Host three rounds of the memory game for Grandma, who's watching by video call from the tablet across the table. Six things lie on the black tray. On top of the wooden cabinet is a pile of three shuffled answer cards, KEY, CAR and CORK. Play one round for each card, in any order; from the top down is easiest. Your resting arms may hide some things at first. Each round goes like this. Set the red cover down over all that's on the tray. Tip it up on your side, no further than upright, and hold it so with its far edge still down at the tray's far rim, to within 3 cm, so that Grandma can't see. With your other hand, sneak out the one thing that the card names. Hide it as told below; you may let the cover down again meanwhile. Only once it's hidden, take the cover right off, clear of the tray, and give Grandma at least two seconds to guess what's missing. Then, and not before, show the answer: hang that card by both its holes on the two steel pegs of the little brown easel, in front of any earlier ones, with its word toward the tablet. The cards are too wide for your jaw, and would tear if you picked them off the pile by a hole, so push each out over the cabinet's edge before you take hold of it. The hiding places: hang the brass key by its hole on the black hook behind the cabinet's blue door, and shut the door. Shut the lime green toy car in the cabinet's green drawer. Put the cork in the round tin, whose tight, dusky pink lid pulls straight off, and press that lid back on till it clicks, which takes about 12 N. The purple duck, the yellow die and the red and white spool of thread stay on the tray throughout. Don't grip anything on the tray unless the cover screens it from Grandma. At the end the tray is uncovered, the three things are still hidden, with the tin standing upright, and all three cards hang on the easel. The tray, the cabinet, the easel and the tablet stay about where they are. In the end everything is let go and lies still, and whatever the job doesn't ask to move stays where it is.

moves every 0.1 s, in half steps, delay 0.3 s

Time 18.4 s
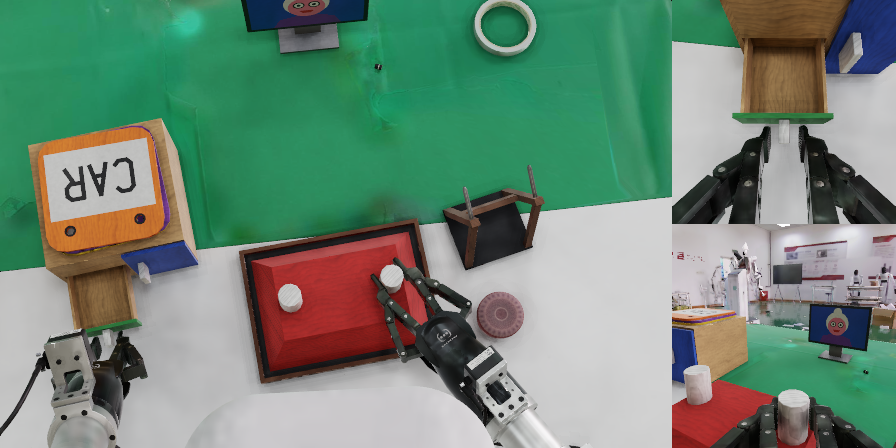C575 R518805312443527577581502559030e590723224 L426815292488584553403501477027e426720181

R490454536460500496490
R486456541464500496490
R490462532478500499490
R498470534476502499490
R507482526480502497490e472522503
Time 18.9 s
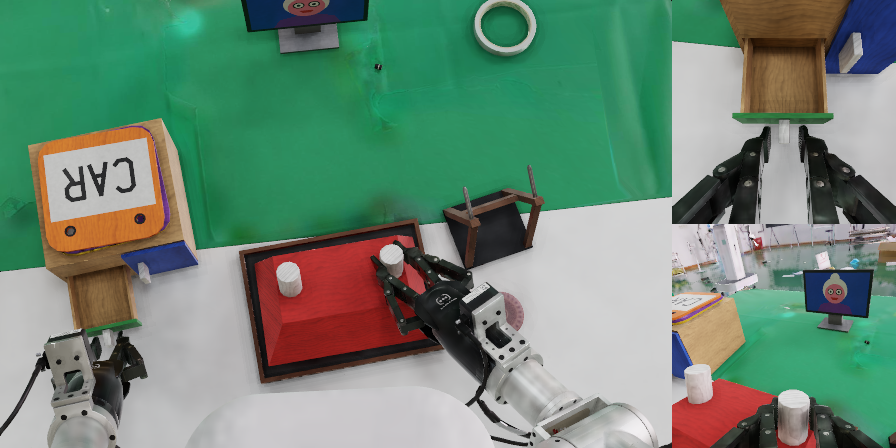C575 R517800318445553565581515556030e603714222 L426815292488584553403501477027e426720181

R502472548478504497490e474518549
R498484552464502492490
R491476570462502494490
R492476578462502494490
R493492566460500492490
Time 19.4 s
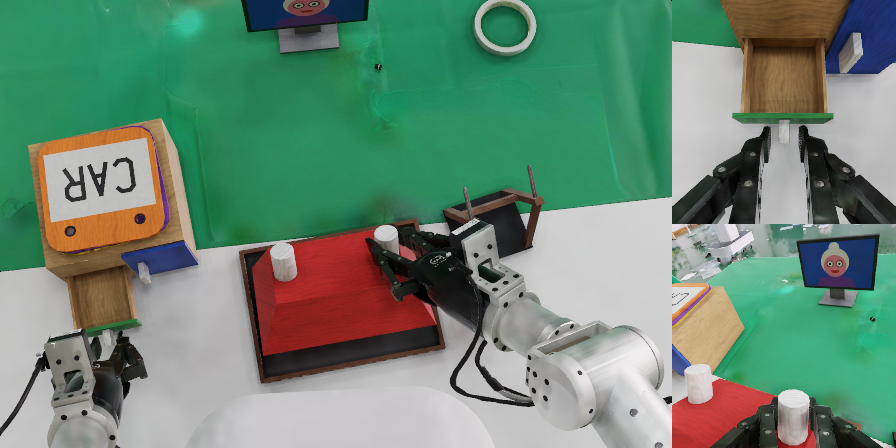C575 R516798323448570548582526550030e594719223 L426815292488584553403501477027e426720181

R491492564460500492490
R493498556458502492490
R494500552458502494490
R496498534474502497490
R501494516490504500490
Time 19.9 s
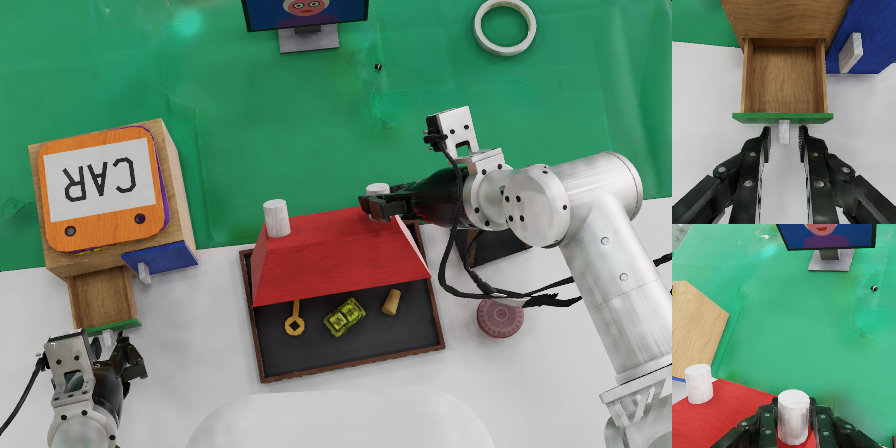C575 R514797336454587519585537538030e580715257 L426815292488584553403501477027e426720181

Re504504496
Re508508490
Re508508492
Re508506492
Re508508492
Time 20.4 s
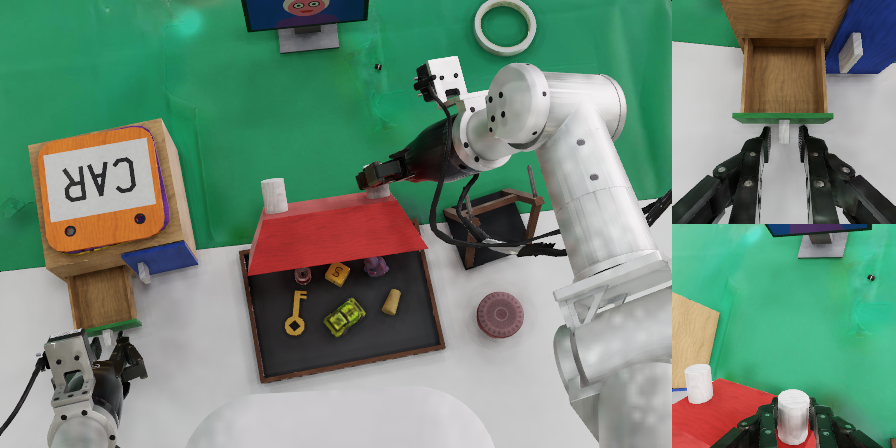C575 R513797342456590506586540531030e569705274 L426815292488584553403501477027e426720181

Re508508492
Re508508492
L504474492500502500500
L511446484498504500500
L527444485494518504505
L542458492490532506505
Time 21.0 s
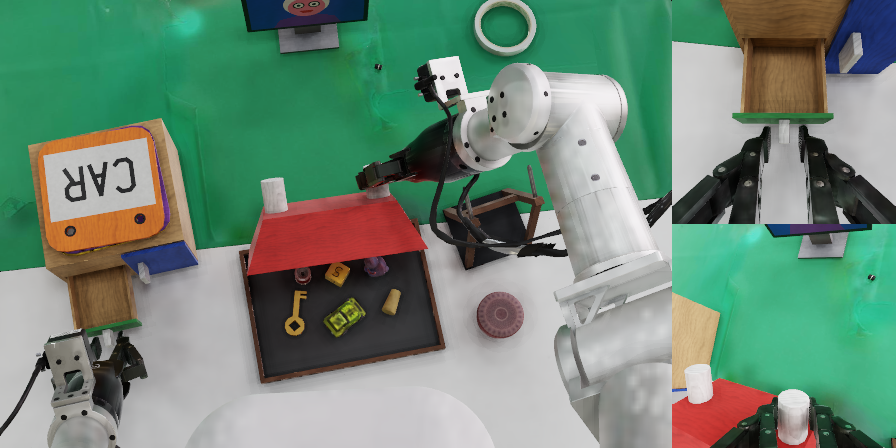C575 R513797342456589506586540531030e569705274 L427814291488584553403501477027e425720181

L572470495486546505509
L592474500484554507507
L608486505486554505510e491518568
L610496511490554504507e509526568
L614506511492550500509
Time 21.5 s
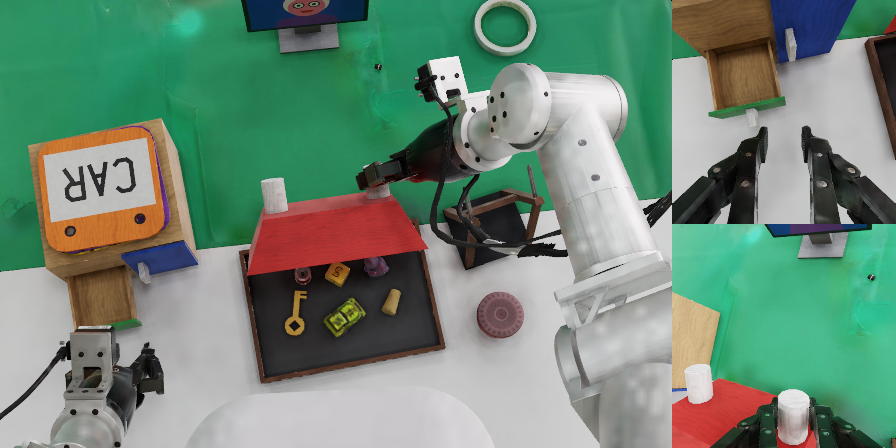C575 R513797342456589506586540531030e569705274 L439805287498589545400497503034e417717185

L610512511492548500506
L609516513492548500507
L609518517494548500500
L607522521496550498500
L607522523496552496500
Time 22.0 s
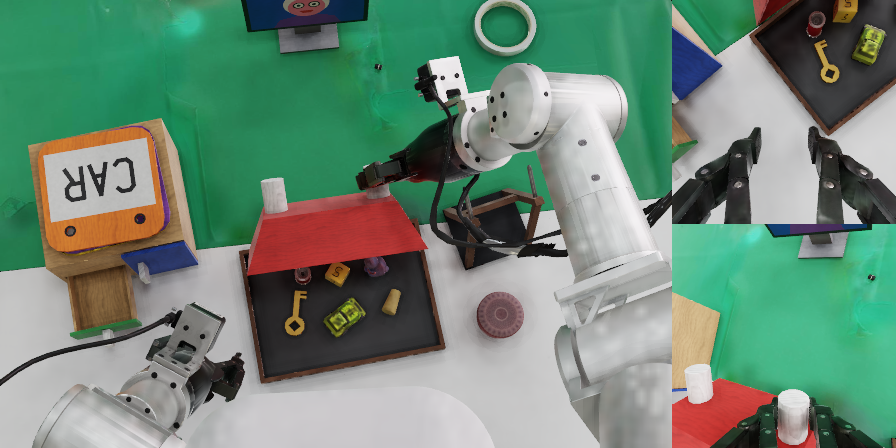C575 R513797342456589506586541531030e569705274 L467806287515593533413497549046e419722203

L557514519498530498500
L513502513500508500500
L496502502
hold
hold
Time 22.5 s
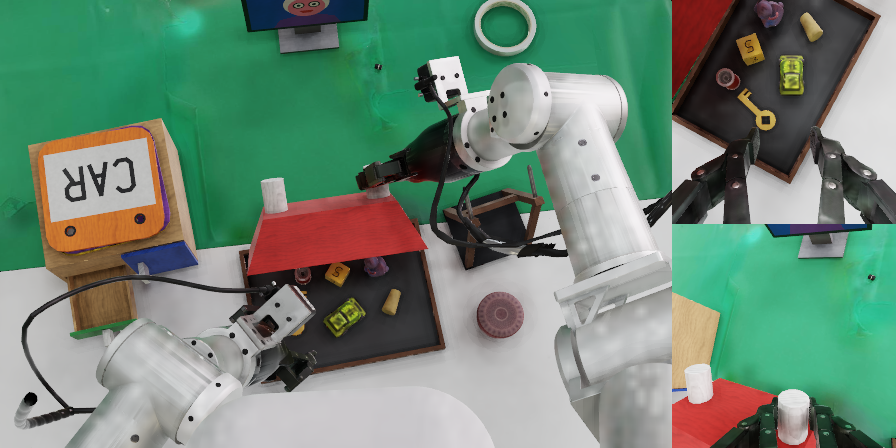C575 R513797342456589506586541531030e569705274 L489810290528594522436501577049e426725219

hold
L536508502
L574516506
L586518510
L563518517
L531522531
L516526541
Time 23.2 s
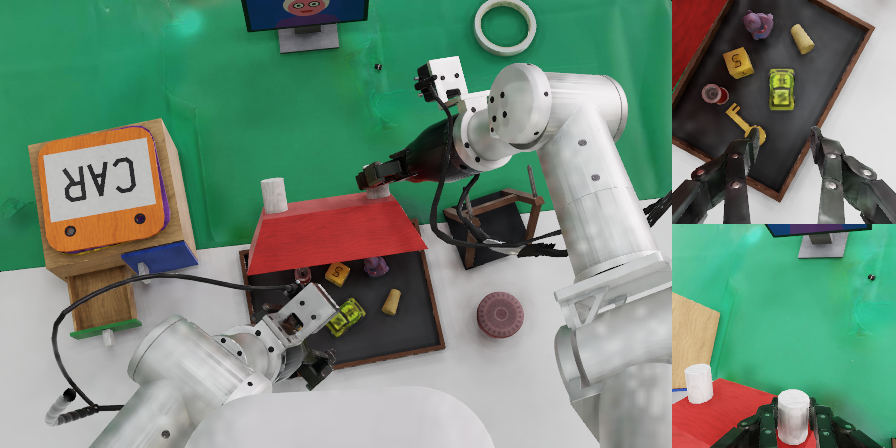C575 R513797342456589506586541531030e569705274 L498812291527594522436501577049e431726222

L504530532
L507530520
L508532510
L510530508
L506518504500500500460
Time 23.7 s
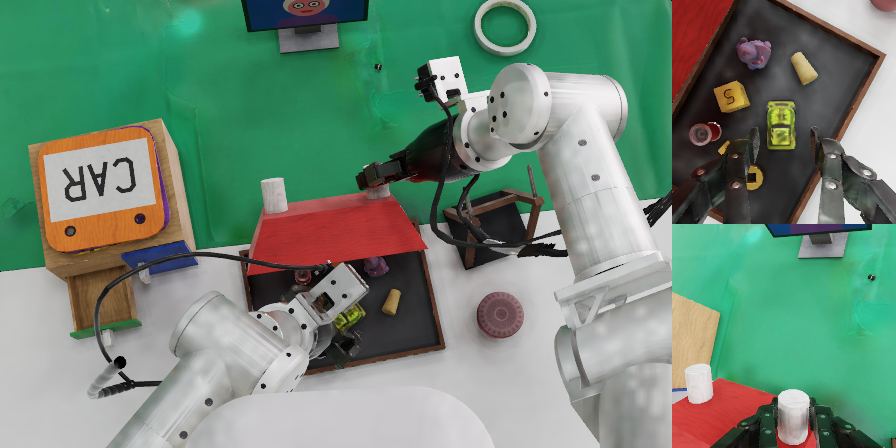C575 R513797342456589506586541531030e569705274 L504818298527594522436500577049e440727228

L502506502500500500460
L500500502500500500460
L502500502500500500470
L502500500500500500470
L502500500500500500470
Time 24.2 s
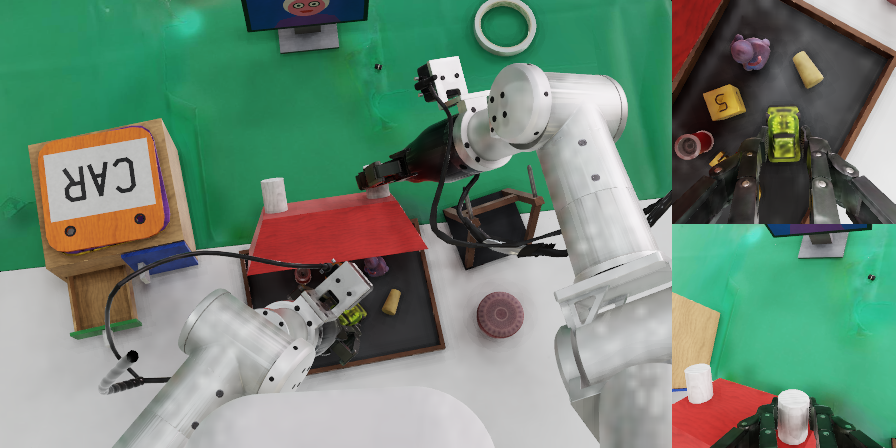C575 R513797342456589506586541531030e569705274 L505823299527594522436501577031e442727229

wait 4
L494478494
L486456489
L487452475
L490460457
L484472455500494500490
L476478465500488500490
